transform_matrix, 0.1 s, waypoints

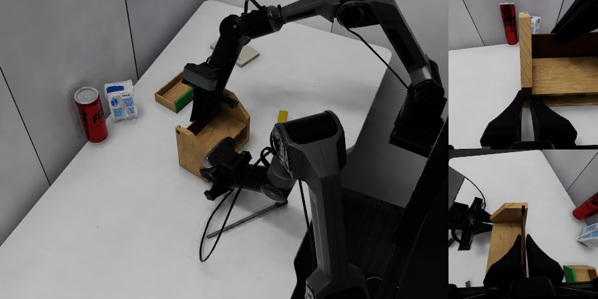R 435 10 117, 10 69 -71, 99 -15 -1, 4. L 372 81 43, 85 -14 -50, -16 -99 1, 12. Camera -14 731 1023, 30 -57 -77, -89 -46 0
right matrix: 0.115 0.988 0.104 0.435 0.704 -0.155 0.694 0.010 0.701 -0.007 -0.713 0.117; gripper: 0.004
left matrix: 0.495 -0.162 0.854 0.372 -0.076 -0.987 -0.143 0.081 0.865 0.005 -0.501 0.043; gripper: 0.012

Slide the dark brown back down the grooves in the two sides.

right matrix: 0.103 0.988 0.114 0.436 0.698 -0.153 0.700 0.013 0.709 0.008 -0.705 0.117; gripper: 0.002
left matrix: 0.493 -0.153 0.856 0.372 -0.072 -0.988 -0.135 0.081 0.867 0.005 -0.499 0.043; gripper: 0.006
